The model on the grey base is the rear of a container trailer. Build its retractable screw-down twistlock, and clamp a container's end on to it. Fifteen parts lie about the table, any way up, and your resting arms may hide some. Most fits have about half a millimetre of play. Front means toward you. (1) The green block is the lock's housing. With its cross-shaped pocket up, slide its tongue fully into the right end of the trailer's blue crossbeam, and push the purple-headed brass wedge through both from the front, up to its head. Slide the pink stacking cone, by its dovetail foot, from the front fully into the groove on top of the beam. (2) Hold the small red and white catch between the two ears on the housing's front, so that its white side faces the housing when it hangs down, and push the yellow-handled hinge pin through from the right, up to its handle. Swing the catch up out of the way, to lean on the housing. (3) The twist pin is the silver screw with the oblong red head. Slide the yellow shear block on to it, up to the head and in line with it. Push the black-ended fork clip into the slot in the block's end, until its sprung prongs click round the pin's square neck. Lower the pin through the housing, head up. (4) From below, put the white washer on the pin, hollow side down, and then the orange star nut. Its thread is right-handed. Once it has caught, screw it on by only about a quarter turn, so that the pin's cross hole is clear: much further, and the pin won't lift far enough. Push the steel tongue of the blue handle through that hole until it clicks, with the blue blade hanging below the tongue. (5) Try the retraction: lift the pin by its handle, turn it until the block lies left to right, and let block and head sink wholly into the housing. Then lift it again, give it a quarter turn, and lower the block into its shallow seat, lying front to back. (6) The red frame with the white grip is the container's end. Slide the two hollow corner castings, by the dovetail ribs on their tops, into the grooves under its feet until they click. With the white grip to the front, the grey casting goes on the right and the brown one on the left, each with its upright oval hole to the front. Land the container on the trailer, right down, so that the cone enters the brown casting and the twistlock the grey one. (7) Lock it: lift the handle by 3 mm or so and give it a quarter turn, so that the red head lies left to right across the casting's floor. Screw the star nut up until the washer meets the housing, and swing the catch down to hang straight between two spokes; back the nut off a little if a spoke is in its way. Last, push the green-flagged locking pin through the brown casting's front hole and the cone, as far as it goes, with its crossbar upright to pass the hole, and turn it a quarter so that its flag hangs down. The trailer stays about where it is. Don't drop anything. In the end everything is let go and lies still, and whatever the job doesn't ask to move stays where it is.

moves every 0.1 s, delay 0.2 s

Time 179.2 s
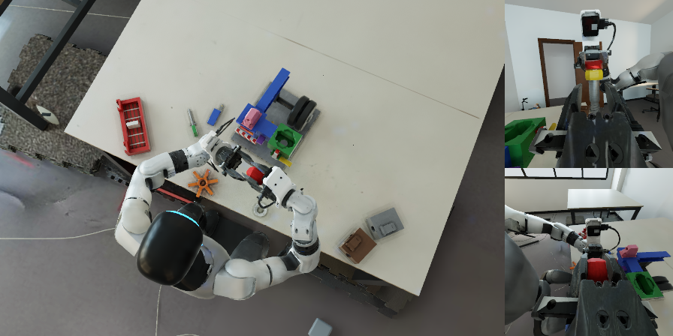C577 R496780313424525560562500579029e533796258 L499788310566449445437502422039e432803314

hold
hold
hold
hold
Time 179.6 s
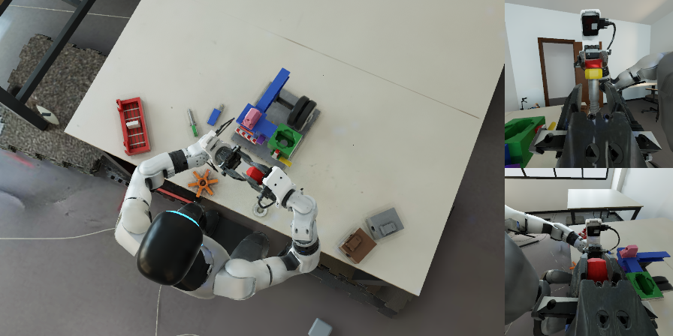C577 R496779313424525560562499579029e533797259 L499788310566449445436502423039e431803314

R505499513501508501490 L496501505498500504500
R510497526502516502490 L493501510496500508500
R520494540503527503490 L488500519491498515500
R529493549503535503490 L487500526487496520500
R534492549503540503490 L487499530486492524500
R536494547502541503490 L488499531486489526500e467483500
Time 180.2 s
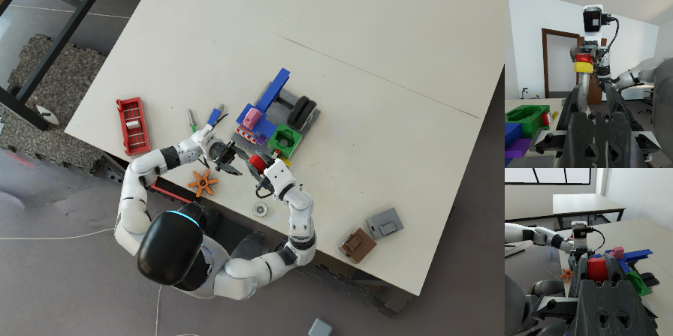C577 R500777325441518579580499560029e529798266 L495790318576457452441484421039e423800315

R537495539500542502490e477497530 L490499527489488523500e471486498
R537495534499542501490e474494529 L491497524493488519500
R533497525496540501490 L496496514498493511500
R529499520495539501490 L499495506499497504500
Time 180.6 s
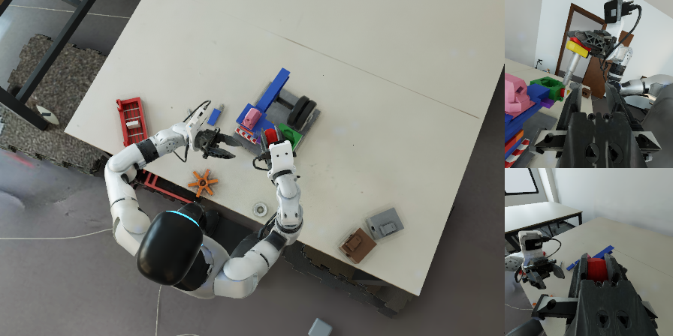C577 R511774340482515597598501519029e521798276 L491791327591474468460459418039e413795316

R526502512493539500490 L501493502
R522503506493538500490 L500493502e501507498
R517510501493530499490 L500493502e501508498
R517517497494525498490 L500495502
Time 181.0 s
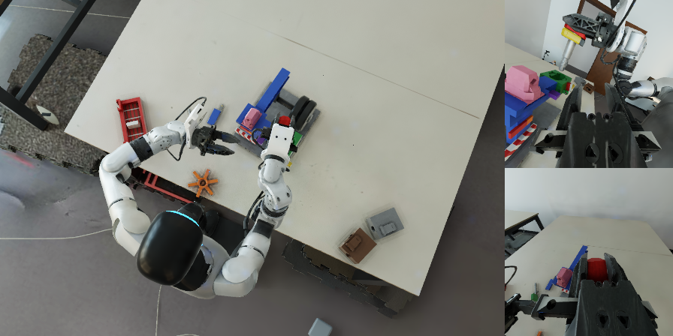C577 R521773347532521592594503467029e510795285 L490791329594480472466453418039e411793315

R508511497497513497490 L500497502
R500503499499505497490e501503498
R498497500500501497490
R494498502500498498490
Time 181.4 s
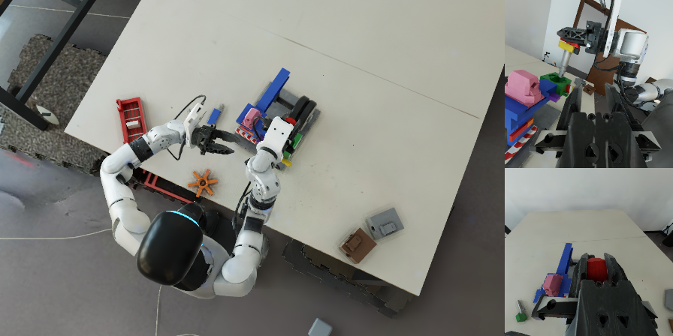C577 R528778346553526581584501445029e504796288 L490790330594480472466455417039e411794315

R492498503500497498490
R494498502500498497490
R496498501
R498498500
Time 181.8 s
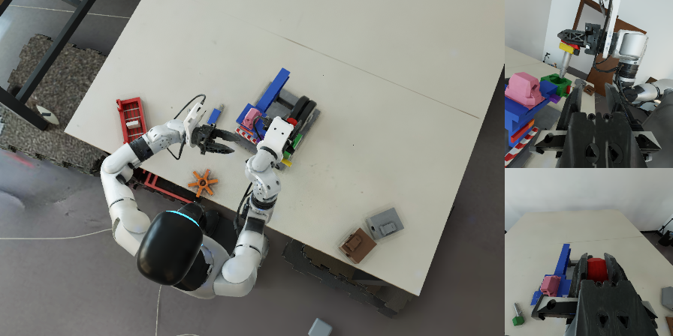C577 R527778346553526581584500446029e505796287 L490789330594480472466456417039e411794315

hold
hold
hold
hold
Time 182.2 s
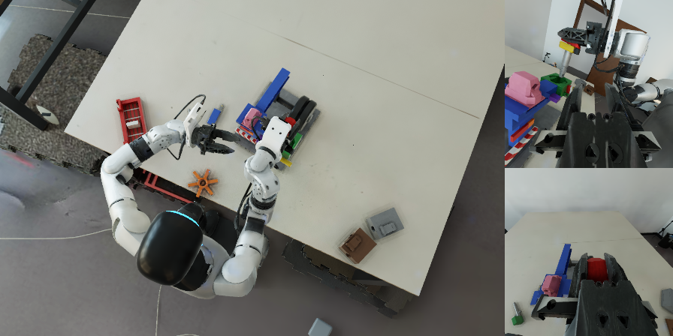C577 R526777346552525582584499446029e505796287 L490790330594480472466456417039e411795315

R500502502501500501490
R500504504501499502490
R501504503
R501502502
hold
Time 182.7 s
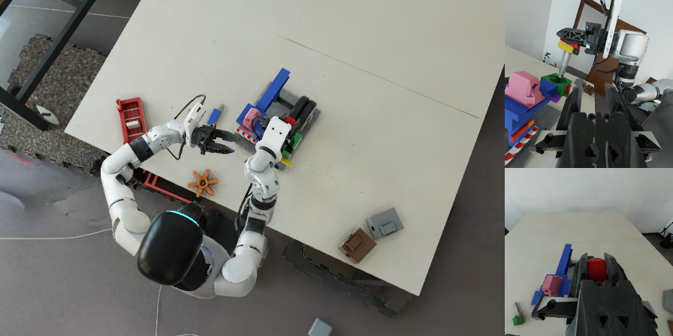C577 R526778347551525582585500447029e505796287 L490790330594480472466456417039e411795315

hold
hold
hold
R501501500
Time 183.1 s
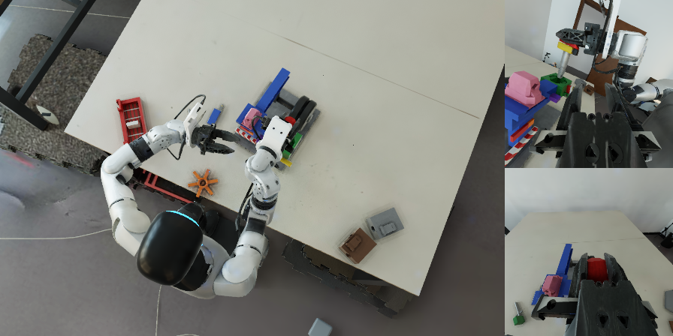C577 R526778347551525582585500447029e505796287 L490790330594480472466456417039e411795315

R501502500500500501490
R501503500
R501504500
R501505499
R500504499
R500503500e508503495
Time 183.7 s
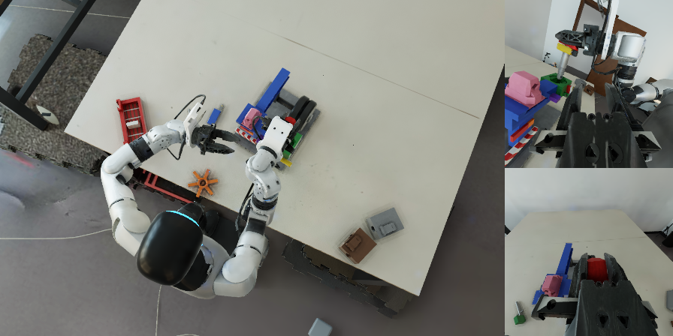C577 R526780347550526582585501448029e506797286 L490790330594480472466456417039e411795315

R500503500e510503495
R498505501
R496506501
R499507500
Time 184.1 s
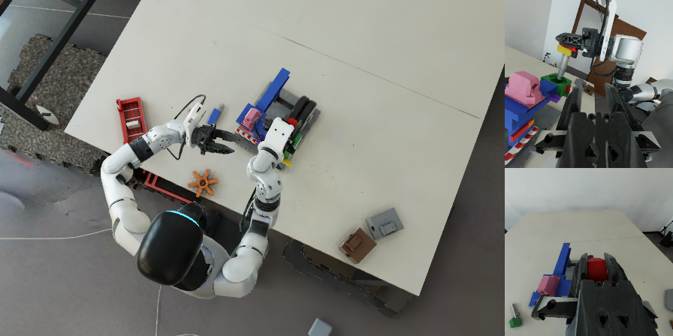C577 R527781347551526582585501448029e508798285 L490790330594480472466456417039e411795315

R500508500
R501507500500501501490
R501504500
R501505499e506503495
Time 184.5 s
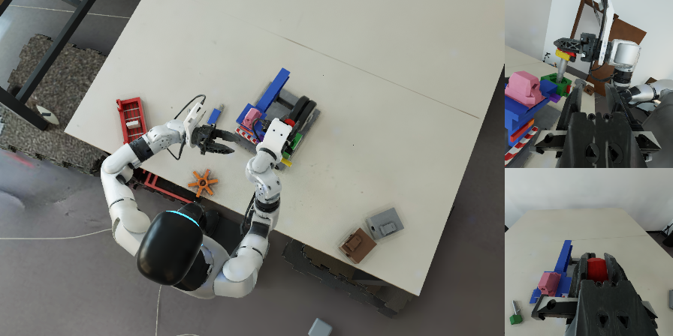C577 R526784347550527582585501448029e509800284 L490790330594480472466456417039e411795315

R501508499e507504494
R499508500
R497507501
R500507500
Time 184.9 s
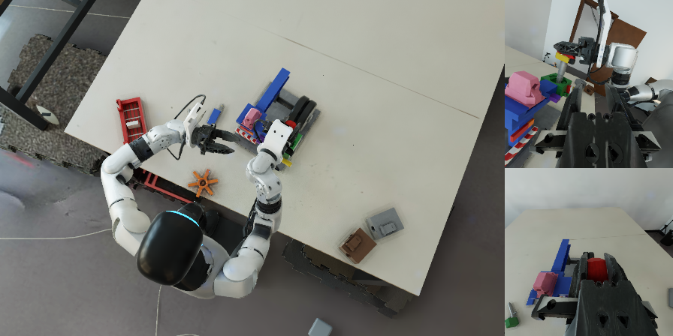C577 R526786347551527582585501447029e510801282 L490790330594480472466456417039e411795315

R501507499
R501506499
R502505499
R503505499
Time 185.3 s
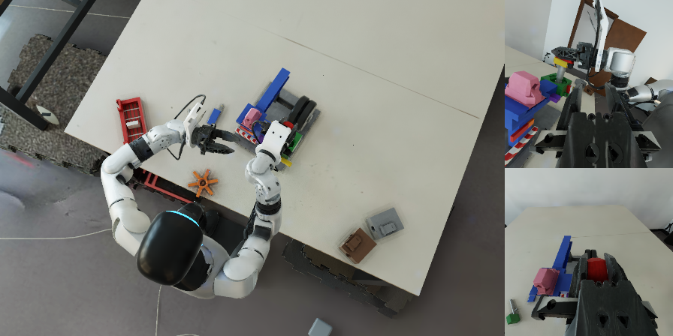C577 R526789347550528582585501448029e510803281 L490790330594480472466456417039e411795315

R502506499
R501507500
R500507500
R500508500
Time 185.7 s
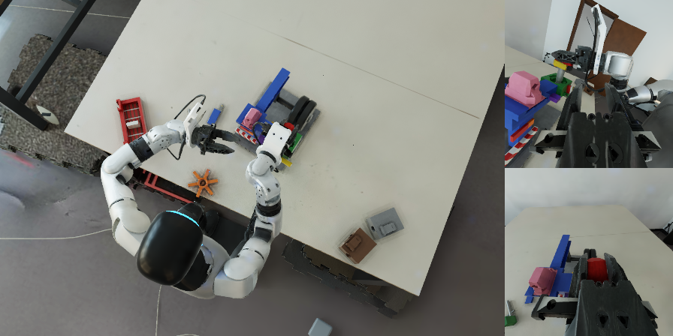C577 R526791347551527582585501447029e511805280 L490790330594480472466456417039e411795315

R500508500
R500506500
R500506500
R500507499
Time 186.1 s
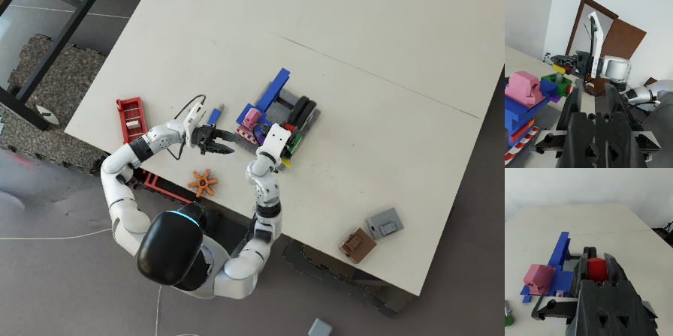C577 R526794347551527582585501447029e511806278 L490790330594480472466456417039e411795315

R500508499
R499509500500499500490
R500500500500500500490
R500500500
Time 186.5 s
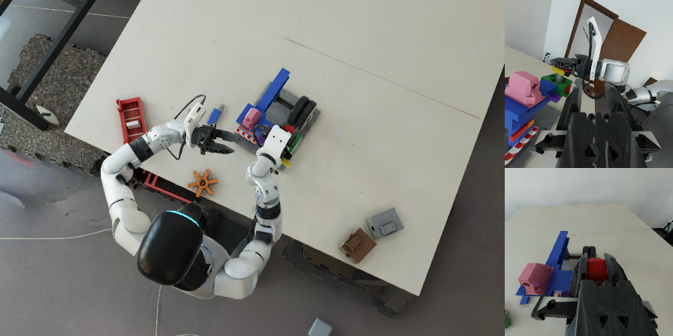C577 R527796347551527582585501447029e511807277 L490790330594480472466456417039e411795315

hold
hold
hold
hold
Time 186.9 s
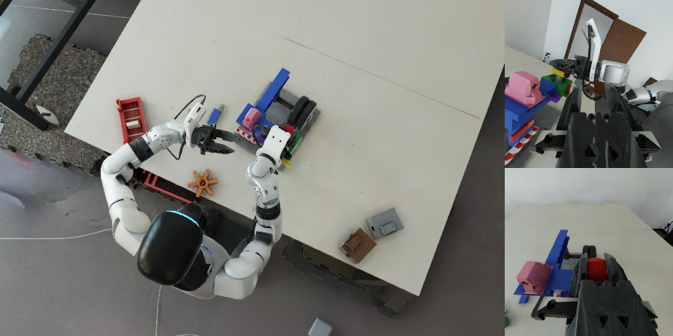C577 R527797347551527582585500447029e511808277 L490790330594480472466456417039e411795315

R500503500500500501490
R500506499499500501490
R500508499
R499508499498499500490
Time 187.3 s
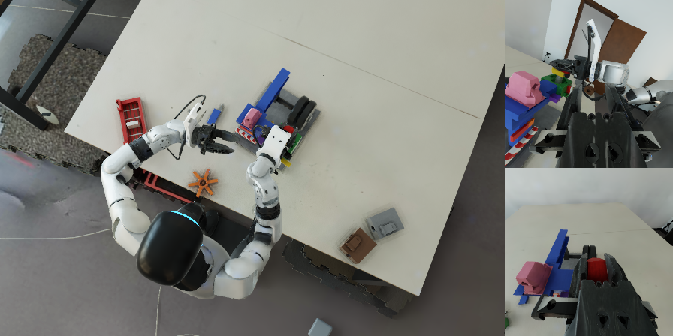C577 R527797347551527581584501446029e511808276 L490790330594480472466456417039e411795315

R499509500
R499510500497499500490
R499512499497500500490
R499510499
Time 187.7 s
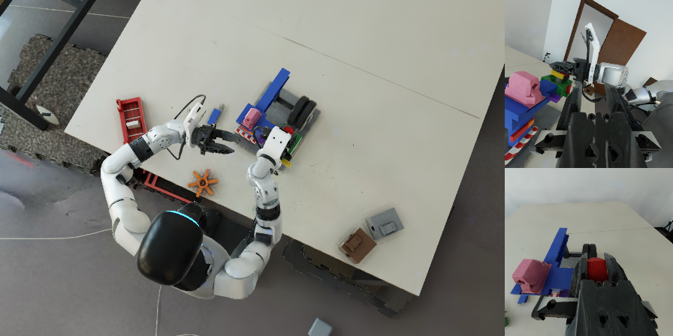C577 R527799347551528582585501447029e511809276 L490790330594480472466456417039e411795315

R499511499
R499511499
R499510499
R500500500500500500490
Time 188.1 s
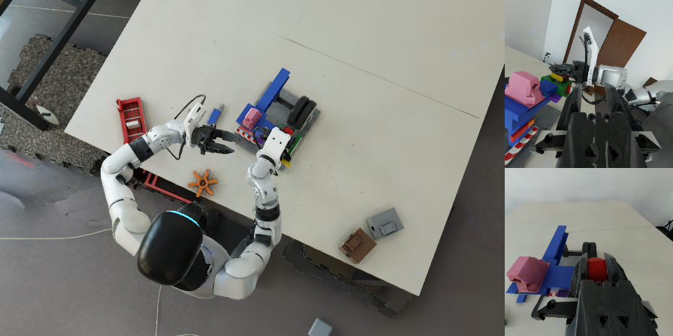C577 R527801347551528581584501446029e511810275 L490790330594480472466456417039e411795315

R500500500
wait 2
R500504500
R500507499498500500490
R500507499
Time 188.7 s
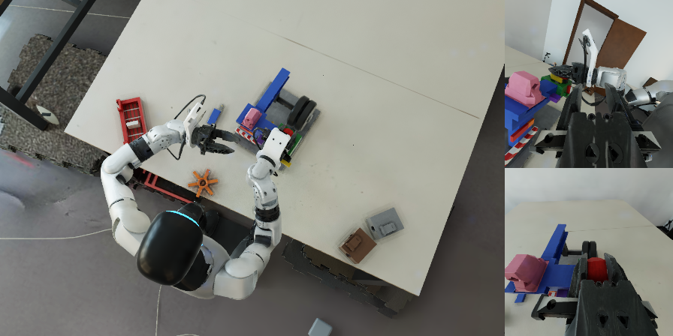C577 R527802347551528581584501446029e511810274 L490790330594480472466456417039e411795315

R500508499497500500490
R500511499496500501490
R500510498496500500490
R500511498496500500490
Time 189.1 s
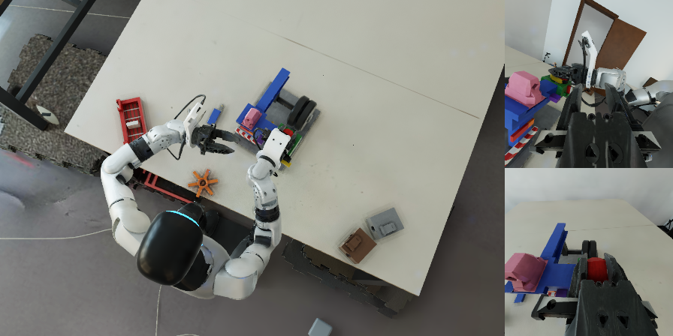C577 R527803347551528581584501446029e511811274 L490790330594480472466456417039e411795315

R500512498496500500490
R500512498496499500490
R500500500500500500490
hold
hold
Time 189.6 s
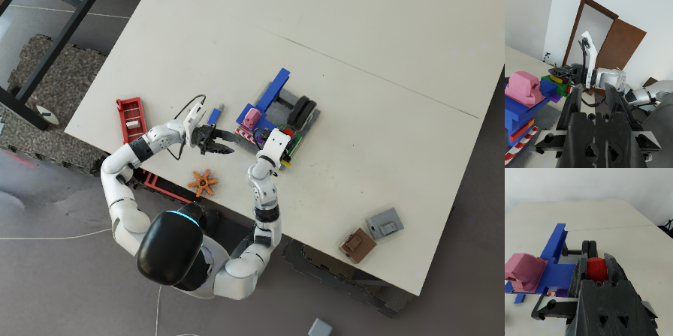C577 R527803347551528581584501446029e511811274 L490790330594480472466456417039e411795315

hold
R500501500500500500514
R500501499499500500511
R500501499499500500509
hold
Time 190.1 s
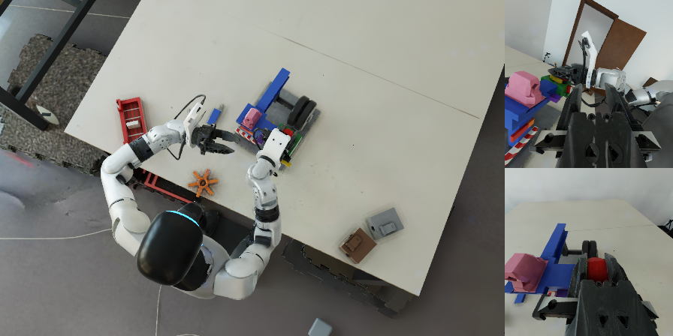C577 R527803347551528581584502446035e511811274 L490790330594480472466456417039e411795315

R496497492
R492495486
R488494481
R487493480
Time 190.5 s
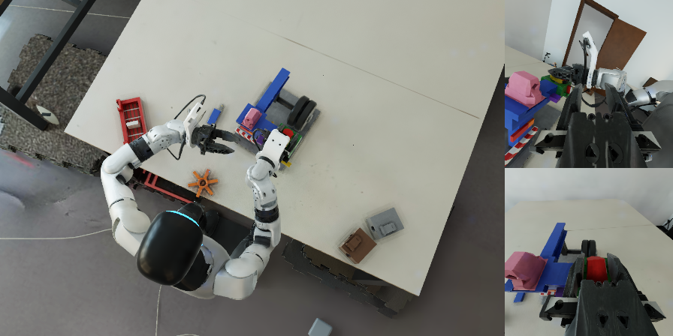C577 R526802345552528581584501446040e510812274 L490790330594480472466456417039e411795315

R491496487
R496499494
R499502498
R499502499
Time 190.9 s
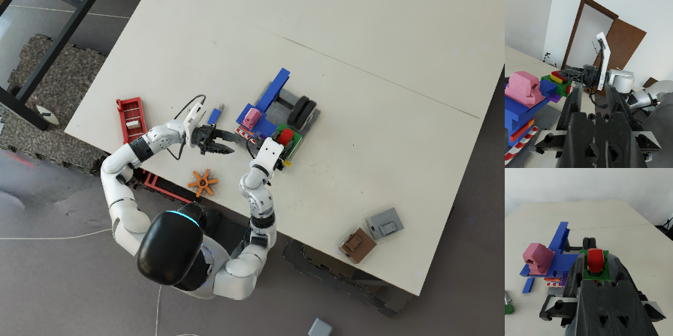C577 R523800340552528581584501446040e508813273 L490790330594480472466456417039e411795315

R499502500
hold
hold
hold
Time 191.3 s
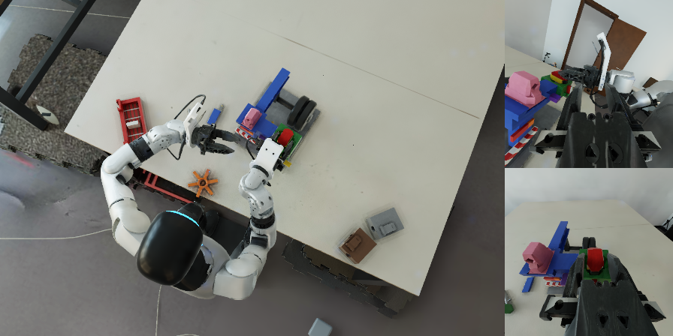C577 R522800340552528581584501446040e509813272 L490790330594480472466456417039e411794315

R506497497505494502500 L496509496501504508500
R512493494510487504500 L493518492502507516500
R525487488517478505500 L487531487502511528500
R537483483521473506500 L482539484501512535500
R549483472517471500500 L476544481500512539500
R559485465512472493500 L472546480498511541500
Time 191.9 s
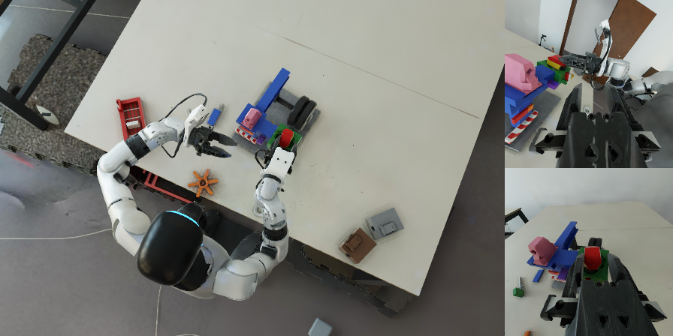C577 R525801337522519596596514475041e519813259 L486798326592506462470449419039e410789316

R538484460505464490500 L468546481498510542500
R537485452500466488500 L465545482498509542500
R530488451496473489500 L461543483499507542500
R525491454494479491500 L459541484499507542500
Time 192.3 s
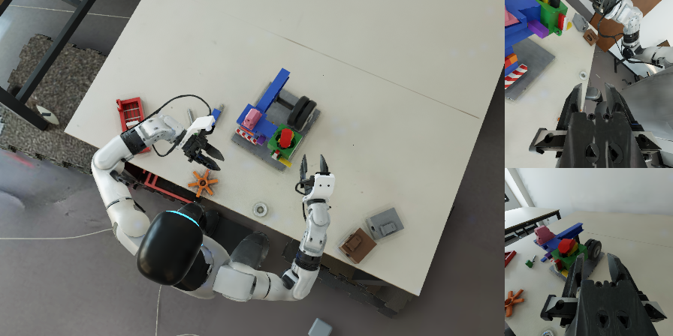C577 R542799325492514599599508507041e530806241 L478810320576542452484439422039e409782317

R515493471497489495500 L456539485501507542500
R510494486500496497500 L454536485503508542500
R504495495 L457530487504509538500
R505495497 L461525490504509533500
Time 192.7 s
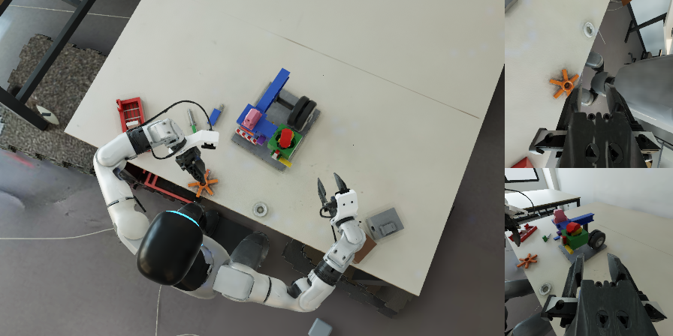C577 R548798312470521593595502531041e534796236 L464823314542572445507438422039e413777318

R504494498 L475515496503505520500
R505494498 L486507500502502510500
R504495498 L495502502501500503500
R502497499 L498501502
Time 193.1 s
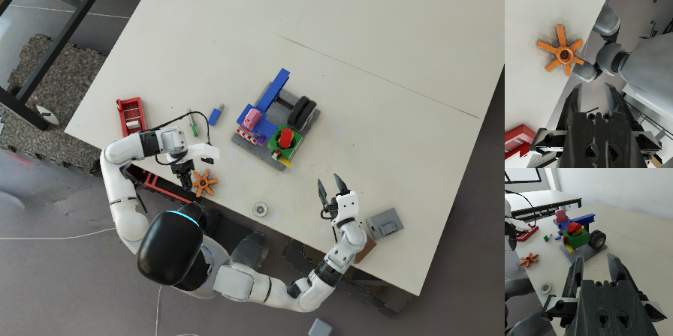C577 R549797311469520593595501531041e534796235 L453831310511583446519445419039e417776319

hold
hold
hold
hold
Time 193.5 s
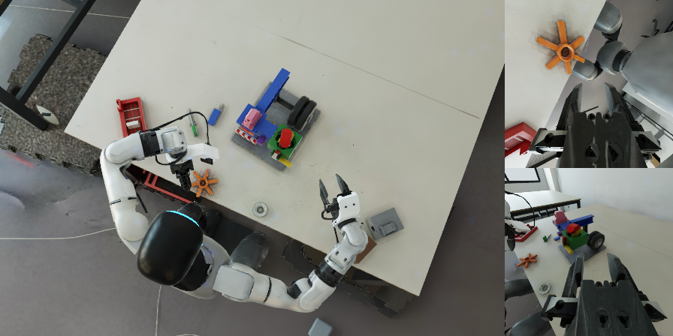C577 R549796311470520593595500531041e534796235 L452831310510583446519445419039e417776319

hold
hold
R492513498497496498515
R484524496495491497515
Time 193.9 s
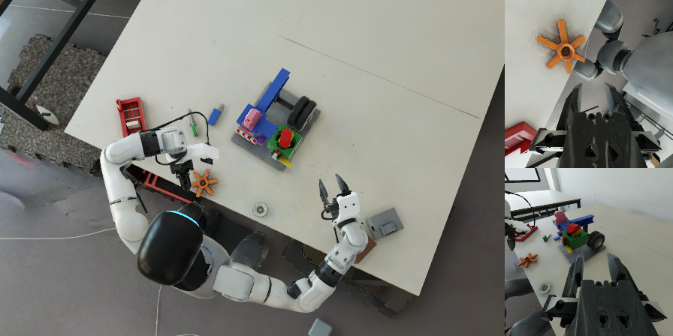C577 R549796311470520593595500531041e534796235 L452831310509584446519445419039e417776319

R471540493492484495508
R463549491491480494500
R459554487491479493500
R457553485491478493500
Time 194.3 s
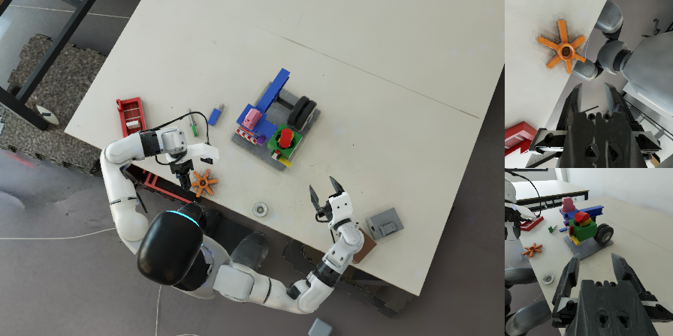C577 R543805309460527588591499542055e533798234 L452831311509584446519445419039e417776319

R457552482492478493500
R456551481492478494500
R456551478493478495500
R455550476493478496500
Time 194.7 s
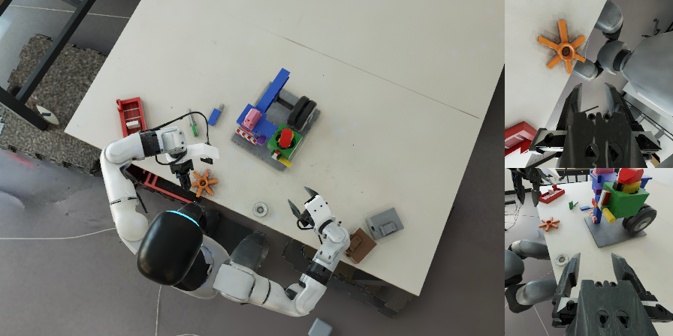C577 R529824303443540571577497563055e530803233 L452831311509584446519445419039e417776319

R460544477494481497500
R465538478495484497500
R478523486497490499500
R488511493498495500500
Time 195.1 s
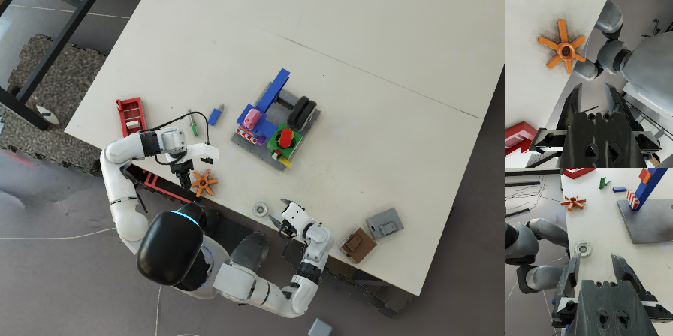C577 R515840296430548553560499580055e527807232 L452831311509584446519445419039e417776319

R494504498
R495502499
R496501499
R496501499
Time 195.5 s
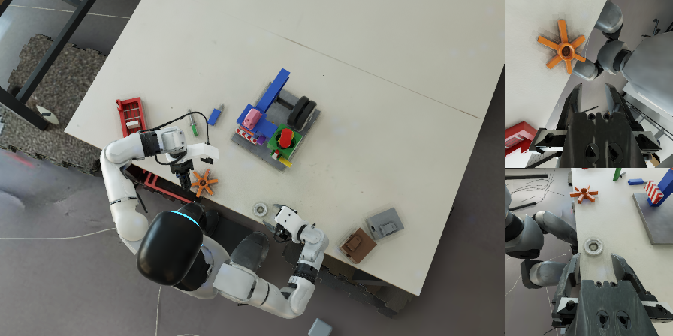C577 R512844293428551548555500583055e526808231 L452831311509584446519445419039e417776319

R497501500
R498501500
hold
hold
hold
